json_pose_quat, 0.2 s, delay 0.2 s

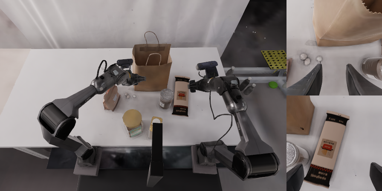R 267 -251 238, 55 8 -83, 14 -99 0, 86. L 317 67 206, 48 -23 -84, -11 -97 20, 29. Camera -183 14 900, 51 0 -86, 0 -100 0
{"right": {"position": [0.267, -0.251, 0.238], "rotation": [0.022, -0.954, -0.067, -0.291], "gripper": 0.086}, "left": {"position": [0.317, 0.067, 0.206], "rotation": [0.114, 0.960, -0.029, 0.255], "gripper": 0.029}}

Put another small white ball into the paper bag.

{"left": {"position": [0.319, 0.068, 0.133], "rotation": [0.042, 0.958, -0.047, 0.281], "gripper": 0.030}}
